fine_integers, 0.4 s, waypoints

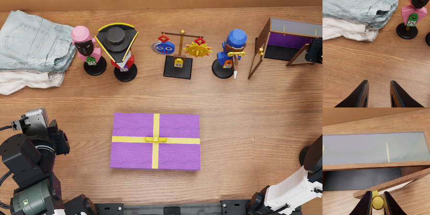R 477 -459 175, 72 -18 -67, -24 -97 0, 12. L 234 321 205, 81 15 -57, 19 -98 1, 22. Camera 34 33 899, 33 -1 -94, -2 -100 0
47724,-45916,17451,27662,-3304,12272,1206,23402,32085,20487,-27003,-2660,-14130,2197

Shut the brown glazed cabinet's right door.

49870,-45705,17280,27552,-3822,12234,756,23404,32079,20490,-27004,-2642,-14134,2180
